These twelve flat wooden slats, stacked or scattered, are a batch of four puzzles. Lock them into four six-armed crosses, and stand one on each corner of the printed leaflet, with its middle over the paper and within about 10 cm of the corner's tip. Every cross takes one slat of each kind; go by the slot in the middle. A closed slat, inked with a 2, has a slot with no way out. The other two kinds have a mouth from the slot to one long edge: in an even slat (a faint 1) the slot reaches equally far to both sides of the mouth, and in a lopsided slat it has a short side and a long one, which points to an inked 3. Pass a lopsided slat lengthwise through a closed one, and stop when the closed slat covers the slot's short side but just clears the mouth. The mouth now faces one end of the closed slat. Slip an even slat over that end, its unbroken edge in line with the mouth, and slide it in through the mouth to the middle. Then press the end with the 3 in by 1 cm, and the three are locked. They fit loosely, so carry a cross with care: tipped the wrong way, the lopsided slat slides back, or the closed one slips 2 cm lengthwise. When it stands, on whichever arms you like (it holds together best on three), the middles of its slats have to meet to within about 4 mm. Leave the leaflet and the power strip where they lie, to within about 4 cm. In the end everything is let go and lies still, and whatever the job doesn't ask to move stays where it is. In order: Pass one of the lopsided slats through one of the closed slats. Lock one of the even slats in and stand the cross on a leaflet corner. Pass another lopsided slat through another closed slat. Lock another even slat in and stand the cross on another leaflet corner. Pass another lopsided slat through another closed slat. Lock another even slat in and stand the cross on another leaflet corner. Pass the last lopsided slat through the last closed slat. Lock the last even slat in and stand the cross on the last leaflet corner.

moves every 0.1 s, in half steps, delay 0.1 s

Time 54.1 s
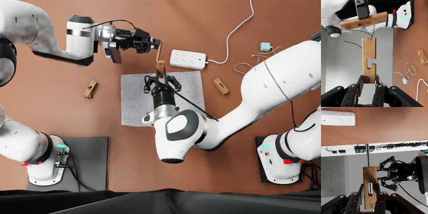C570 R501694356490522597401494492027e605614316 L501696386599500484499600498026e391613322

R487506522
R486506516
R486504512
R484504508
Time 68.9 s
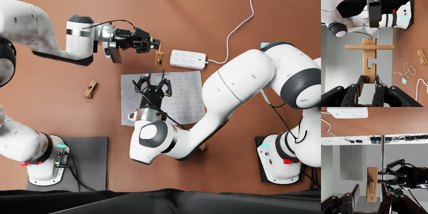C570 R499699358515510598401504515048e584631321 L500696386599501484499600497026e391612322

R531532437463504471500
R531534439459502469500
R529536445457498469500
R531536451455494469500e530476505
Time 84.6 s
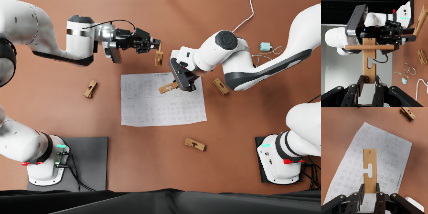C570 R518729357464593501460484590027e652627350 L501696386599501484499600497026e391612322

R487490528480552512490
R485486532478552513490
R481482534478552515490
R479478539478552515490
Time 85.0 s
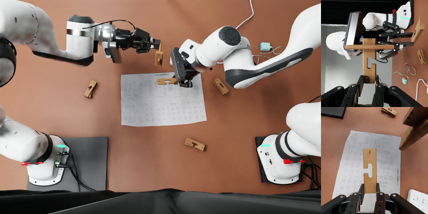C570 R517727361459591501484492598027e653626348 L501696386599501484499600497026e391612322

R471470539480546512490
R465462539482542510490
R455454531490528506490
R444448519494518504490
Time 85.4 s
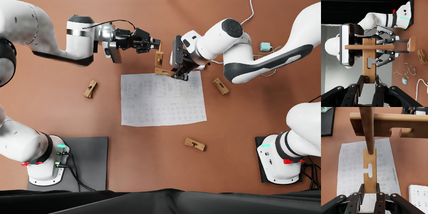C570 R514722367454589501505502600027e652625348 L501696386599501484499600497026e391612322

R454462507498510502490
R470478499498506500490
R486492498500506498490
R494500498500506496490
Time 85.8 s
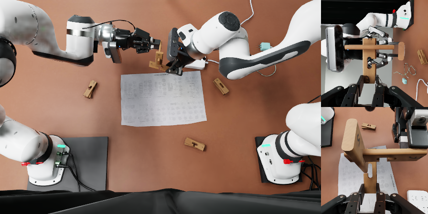C570 R509717369451587502509503600027e650625348 L501696386599501484499600497026e391612322

R496502498498506496490
hold
R496500498
hold
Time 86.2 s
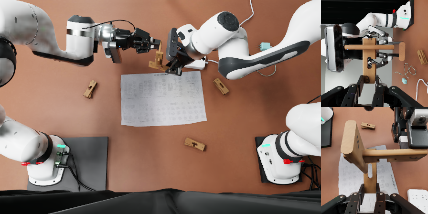C570 R508717369452588502511504599027e649624348 L501696386599501484499600497026e391612322

hold
hold
hold
hold
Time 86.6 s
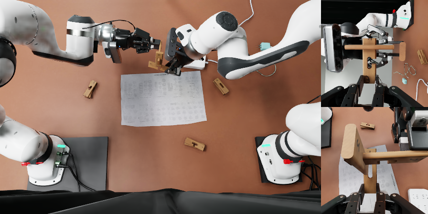C570 R508717368453588502512504599027e649624348 L501696386599501484499600497026e391612322

R498498502502496500490
R496494502
R492492502
R490490500
R490490500
R490490498
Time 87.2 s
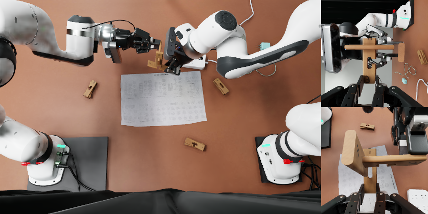C570 R507716369453588502511504599027e648624348 L501696386599501484499600497026e391612322

R492490498
R492490498
R492490498
R490490498
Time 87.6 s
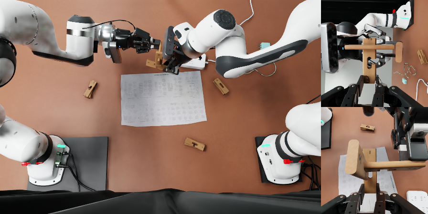C570 R506714369453588503511503599027e647624348 L501696386599501484499600497026e391612322

R490490496
R490490496
R494492496
R498494496
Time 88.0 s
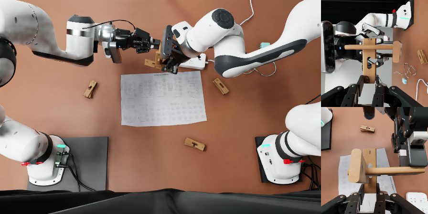C570 R504713369453588503511502599027e647624348 L501696386599501484499600497026e391612322

R502494496
R504492496
R506492496
R506492498
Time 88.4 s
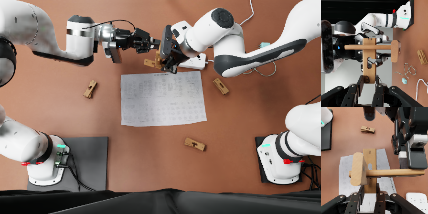C570 R504712369453588503511502599027e646624348 L501696386599501484499600497026e391612322

R508494498
R508496500
R508496500
R508498500
R508498498
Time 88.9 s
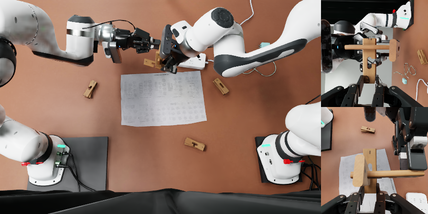C570 R504712369453588503511502599027e646624348 L501696386599501484499600497026e391612322

R508498498
R506500496
R504502496
R502502494
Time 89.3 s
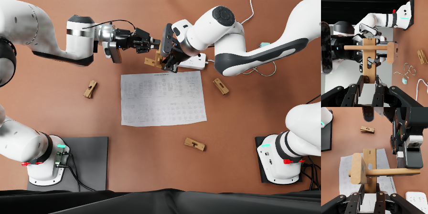C570 R504711369453588503511503599027e647624348 L501696386599500484499600497026e391612322

R502502494
R500500496
hold
hold
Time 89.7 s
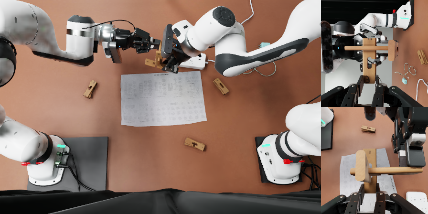C570 R505712369453588502510503599027e648624348 L501696386599500484499600497026e391612322

hold
hold
hold
hold
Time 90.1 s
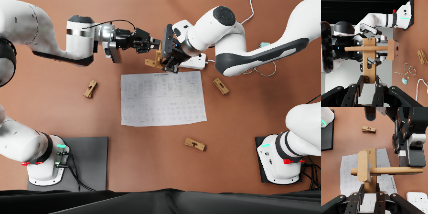C570 R505712369453588502510503599027e648625348 L501696386599500484499600497026e391612322

hold
R500500496498498500490
R502502492496496500490
R502500492494496500490
R502500492494498500490
R504498494494498500490
R504496496
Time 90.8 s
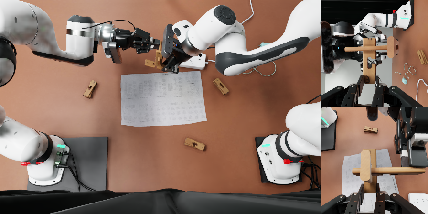C570 R505711368452588499508506599027e649626349 L501696386599500484499600497026e391612322

R506498498496498500490
R508498500
R512500500496498496490
R516502498498498494490
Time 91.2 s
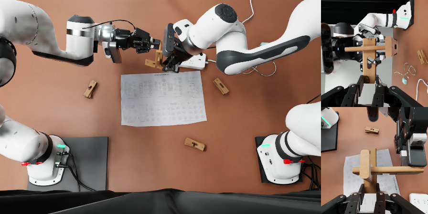C570 R505711368452588498508507599027e650627350 L501696386599500484499600497026e391612322

R516500498498500492490
R516500500500500490490
R514498500500500488490
R510498504502500486490
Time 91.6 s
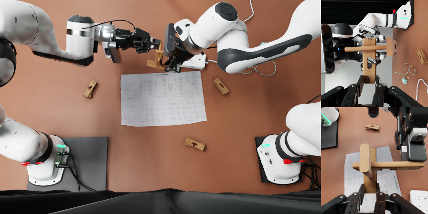C570 R507711367454589496507508599027e651627350 L501696386599500484499600497026e391612322

R508496506502500484490
R506496508504502482490
R504496508506502480490
R504496508506502480490
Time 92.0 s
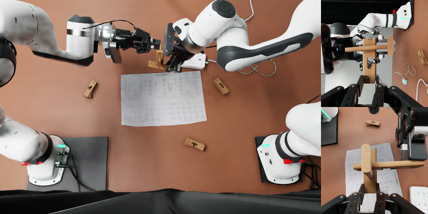C570 R509711367459591495507508599027e650626350 L501696385599500483499600497026e391612322

R502496510508502480490
R502496510508502482490
R502494510508502484490
R500494510508502486490
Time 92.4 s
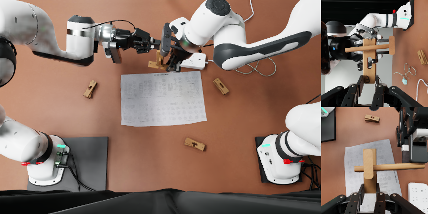C570 R509710367465594496508507599027e648625349 L501696385599500483499600497026e391612322

R498492510508502488490
R496490508506504488490
R496492508506504490490
R496492508506504492490
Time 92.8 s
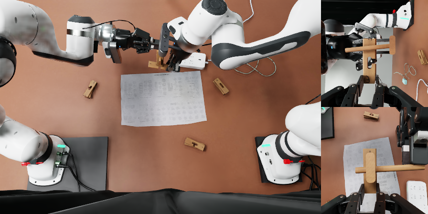C570 R509709367468595497508505600027e646624348 L501696385599500483499600497026e391612322

R496496508504502494490
R496496508504502494490
R496496508504502494490
R496496508504502494490
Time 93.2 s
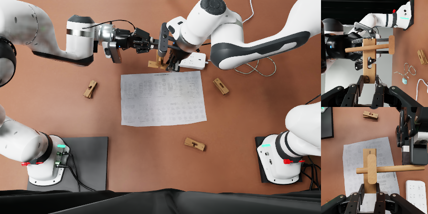C570 R509709367469595498508505600027e645623347 L501696386599500484499600497026e391612322

R496498508504504496490
R496498506
R496500506
R498502506
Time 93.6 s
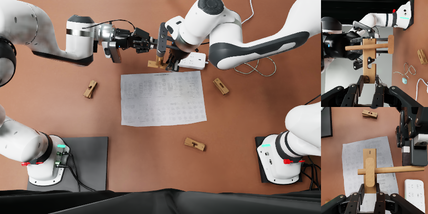C570 R508708367471596499508503600027e644623346 L500696386599501484499600497026e391612322

R500504506 L506500496
R500506504 L506500496
R500504500 L506500496
L506500496
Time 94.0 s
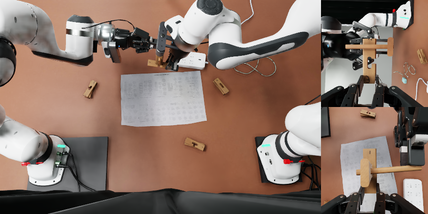C570 R508708368472596501509502600027e643622346 L500696386599501484499600497026e391612322

L504500496
L504500498
hold
hold
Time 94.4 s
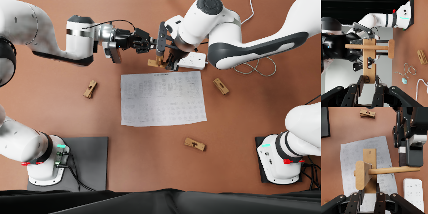C570 R509708368472596501510502599027e643622345 L500696386599501484499600497026e391612322

hold
R504500502504498500490
R510500508508498498490
R512494506510498496490
R512490504510498492490
R512484504512498490490
R510478506512498488490
R508474510514498490490
R506472514514498492490
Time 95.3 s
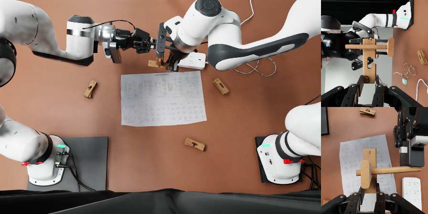C570 R509707367474597503509500600027e642621344 L501696385599501483499600497026e391612322

R508472516516498492490
R508474520516496492490
R511478522516496492490
R509482524518494492490
